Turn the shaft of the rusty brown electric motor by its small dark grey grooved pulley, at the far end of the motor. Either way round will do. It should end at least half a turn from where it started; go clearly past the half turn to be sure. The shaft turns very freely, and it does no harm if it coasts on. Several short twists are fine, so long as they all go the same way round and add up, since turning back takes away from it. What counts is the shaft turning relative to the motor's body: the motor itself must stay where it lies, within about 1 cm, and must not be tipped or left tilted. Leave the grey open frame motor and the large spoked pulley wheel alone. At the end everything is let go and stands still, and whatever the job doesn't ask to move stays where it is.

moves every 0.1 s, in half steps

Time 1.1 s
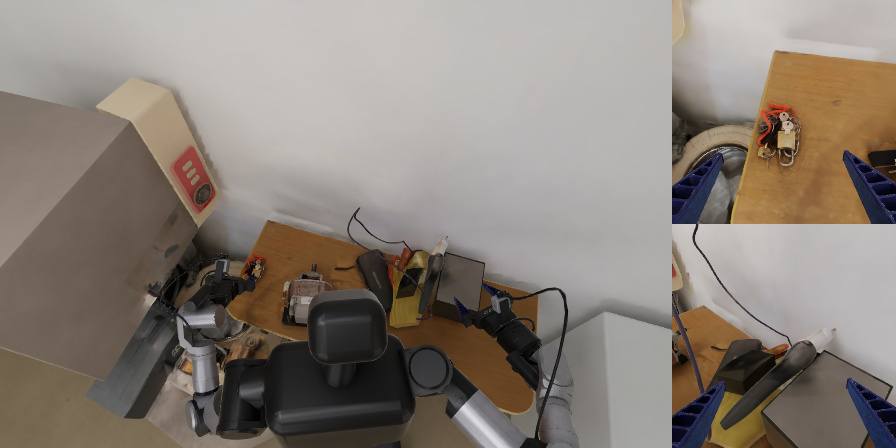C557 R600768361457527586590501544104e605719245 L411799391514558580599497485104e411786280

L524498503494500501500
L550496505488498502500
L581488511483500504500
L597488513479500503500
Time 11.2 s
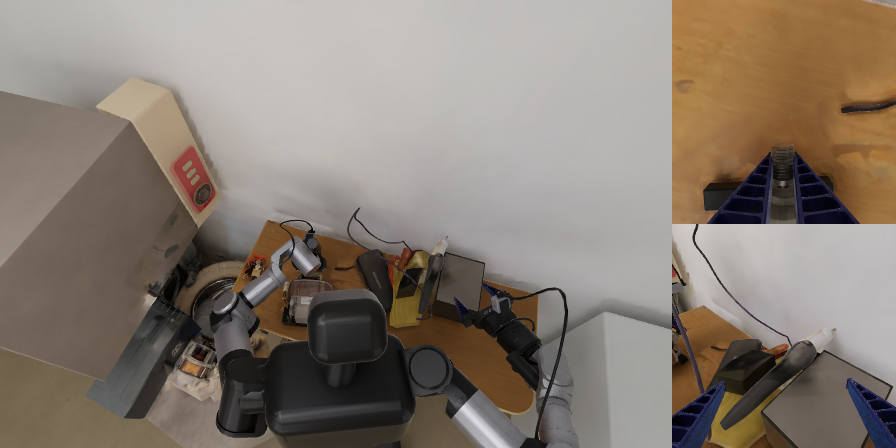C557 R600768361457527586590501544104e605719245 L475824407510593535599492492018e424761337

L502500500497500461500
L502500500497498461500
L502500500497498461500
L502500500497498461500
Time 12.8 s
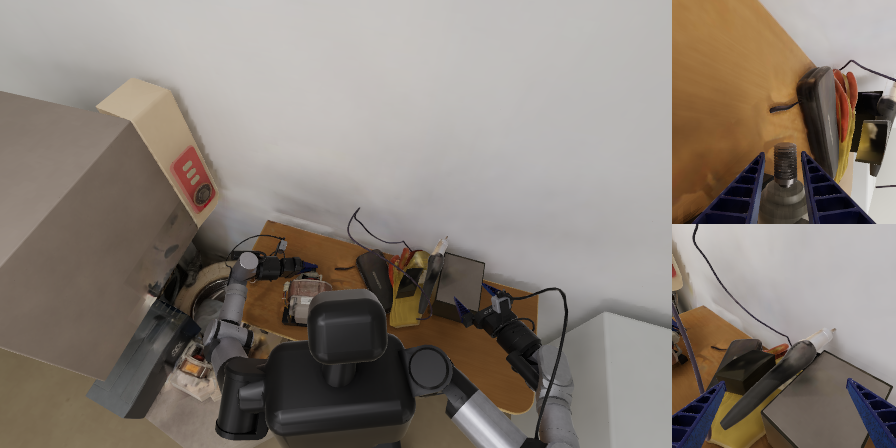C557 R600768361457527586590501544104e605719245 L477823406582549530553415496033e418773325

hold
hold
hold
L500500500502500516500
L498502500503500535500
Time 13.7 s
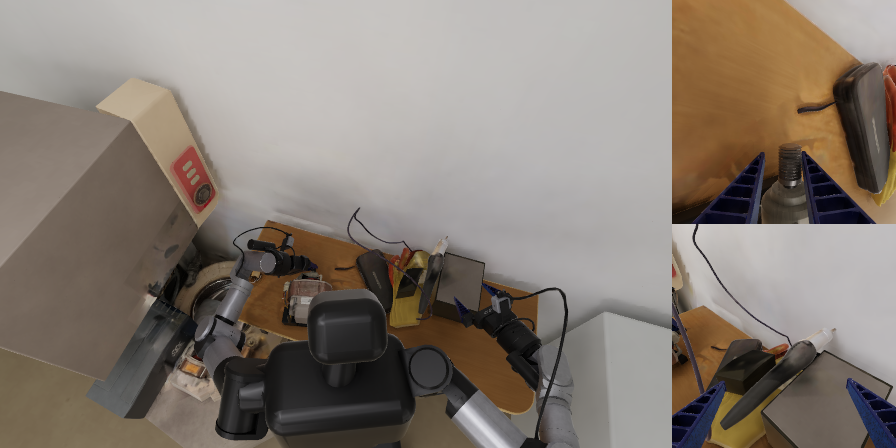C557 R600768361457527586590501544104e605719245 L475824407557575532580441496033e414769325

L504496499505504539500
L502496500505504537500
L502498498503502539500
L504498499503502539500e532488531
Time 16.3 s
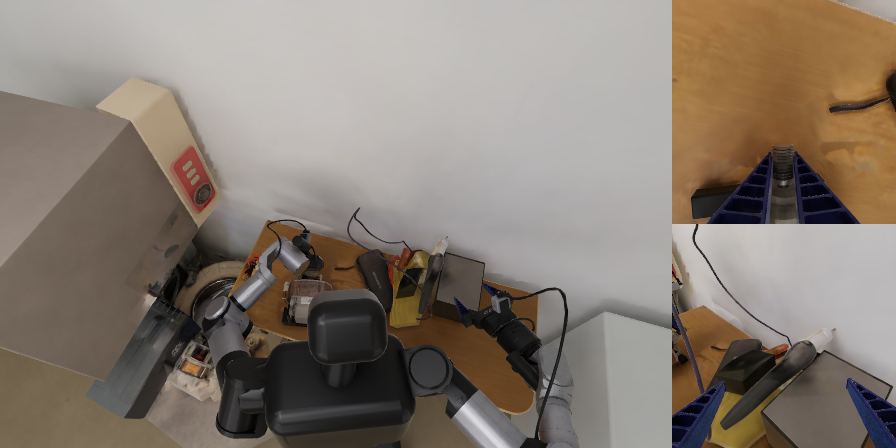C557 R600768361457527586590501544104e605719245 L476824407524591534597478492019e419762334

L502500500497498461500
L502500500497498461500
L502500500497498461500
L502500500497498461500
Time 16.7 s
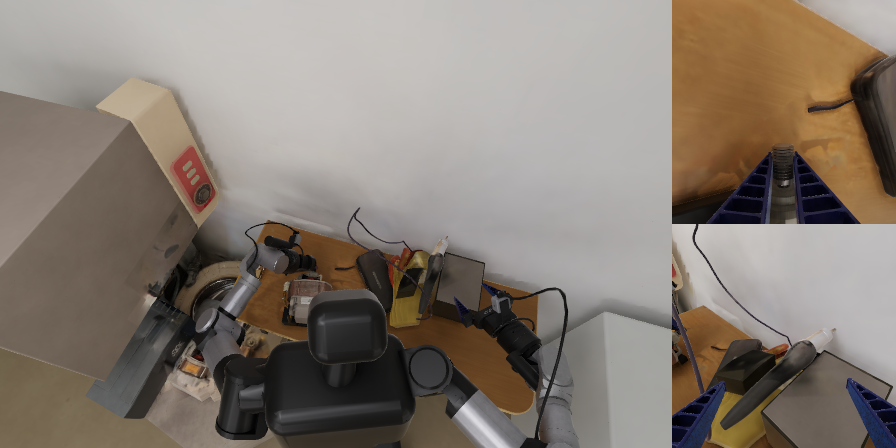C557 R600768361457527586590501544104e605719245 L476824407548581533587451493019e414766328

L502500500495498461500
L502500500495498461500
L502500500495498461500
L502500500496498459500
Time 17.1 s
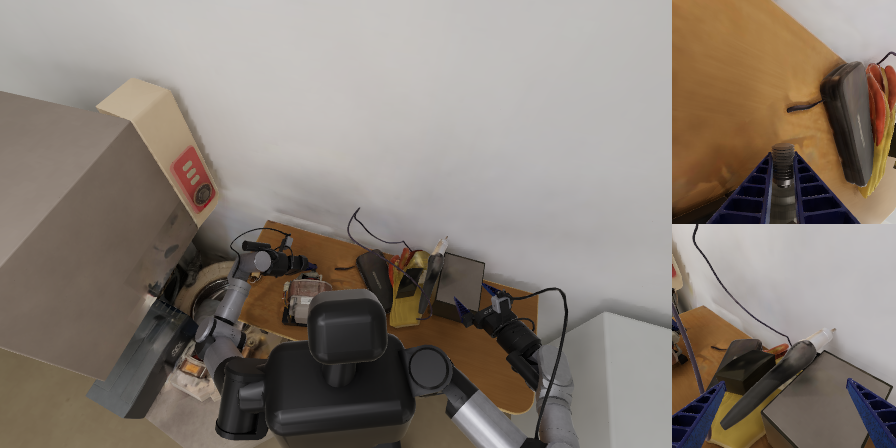C557 R600768361457527586590501544104e605719245 L477823407567567531572431494019e414770324

L502500500496498459500
L500500500495498461500
L500500500497498477500
L500502500497498494500
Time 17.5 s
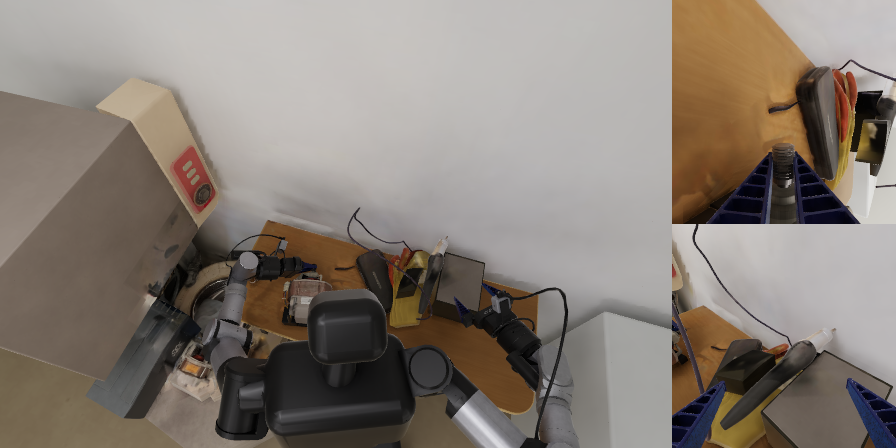C557 R600768361457527586590501544104e605719245 L477823407582549530553415496019e418772325

hold
hold
L500500500500500500516
L500500500500500500516
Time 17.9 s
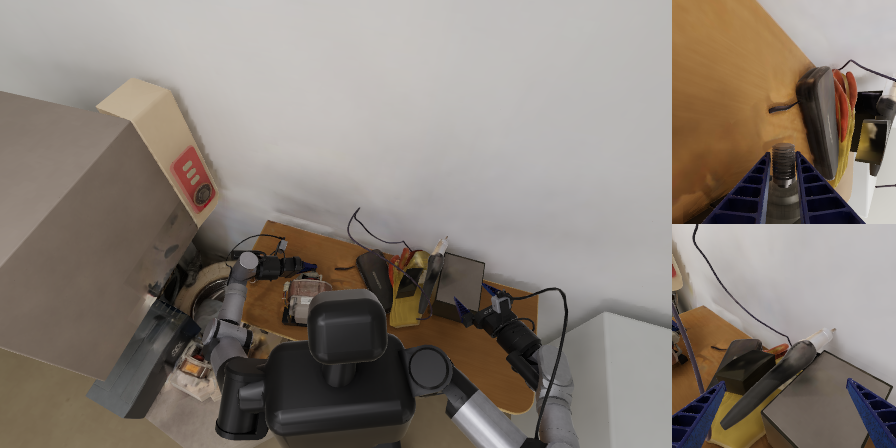C557 R600768361457527586590501544104e605719245 L477823407582549530553415496028e418772325

L500500500500500500510
hold
hold
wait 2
L485488494500500502522
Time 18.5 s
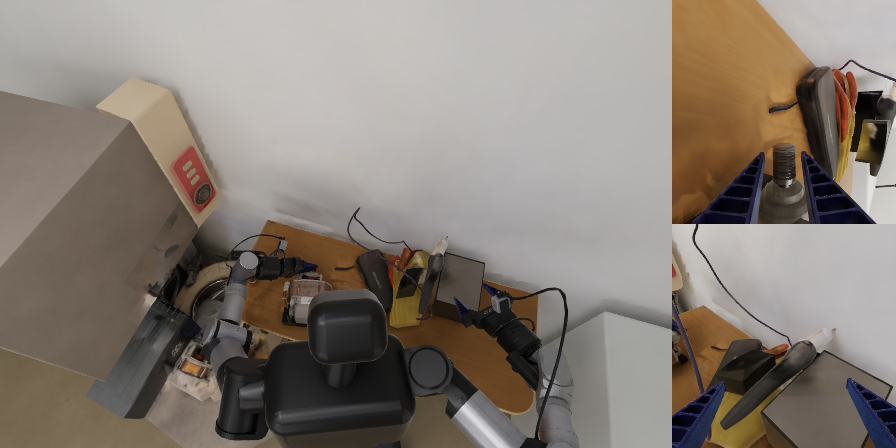C557 R600768361457527586590501544104e605719245 L476823406582550530553415496038e417772324

L467476487499500504522
L454460486503500508536
L452450483503500508526
L460432484503502510537
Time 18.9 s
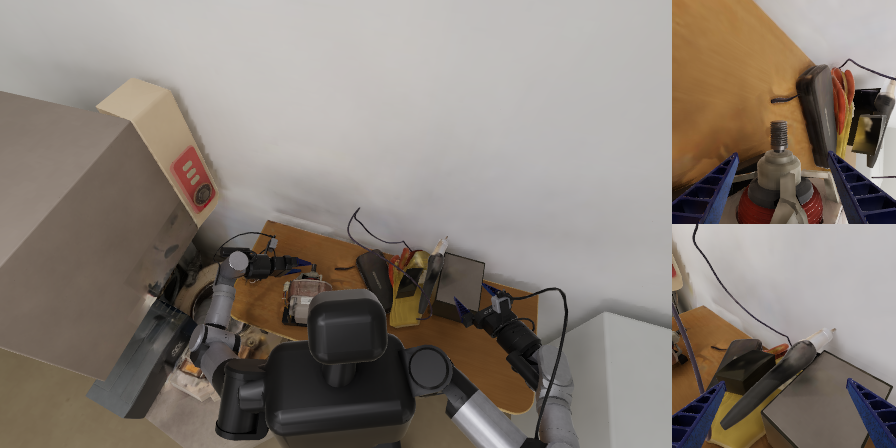C557 R600768361457527586590501544104e605719245 L467814403579554530557418497084e409770320

L469420488502502514526
L487448494503502508513
L498482498
hold
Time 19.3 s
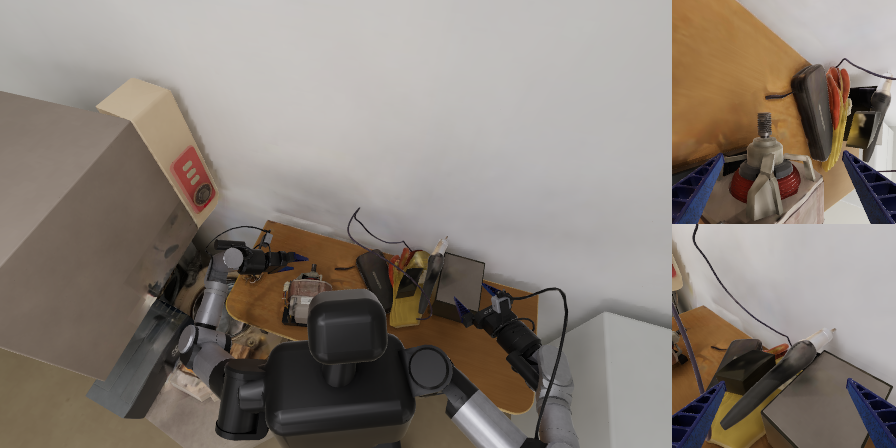C557 R600768361457527586590501544104e605719245 L464806402576557531561421496103e404767319

hold
hold
hold
hold
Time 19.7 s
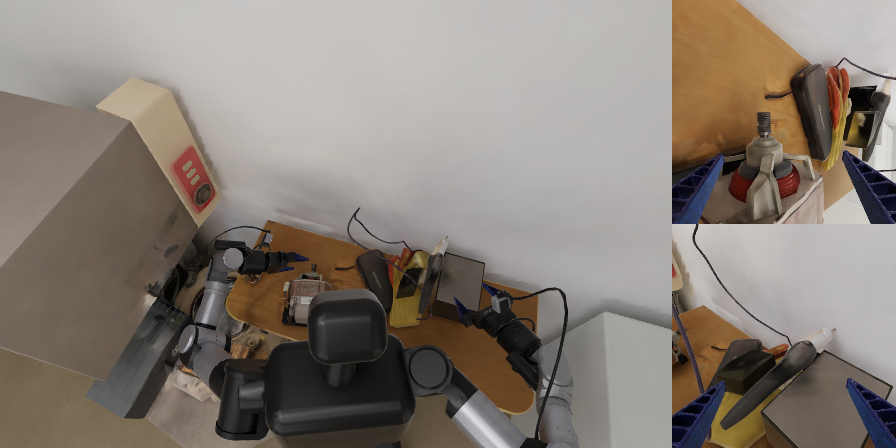C557 R600768361457527586590501544104e605719245 L465806402576557530561421496103e404767319

hold
hold
hold
hold
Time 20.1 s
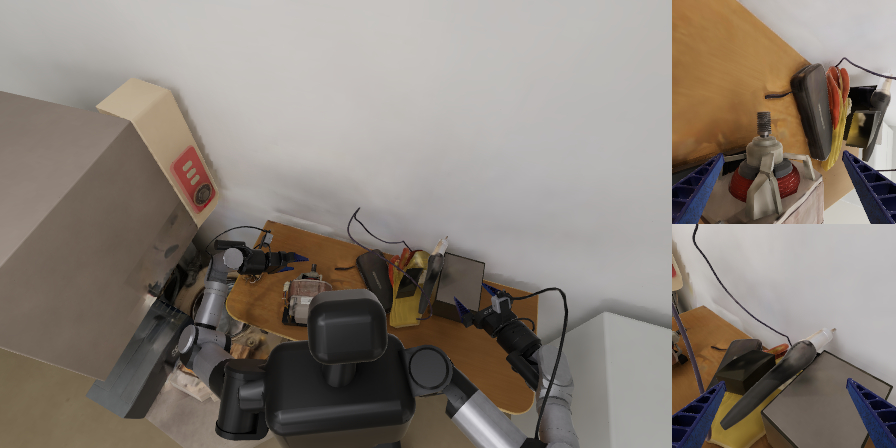C557 R600768361457527586590501544104e605719245 L465806402576557530561421496103e404767319

hold
hold
hold
hold
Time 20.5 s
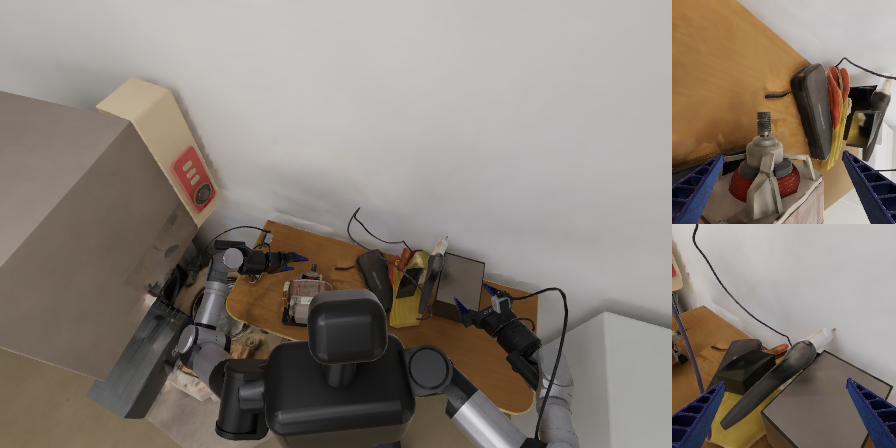C557 R600768361457527586590501544104e605719245 L465806402576557530561421496103e404767319

done
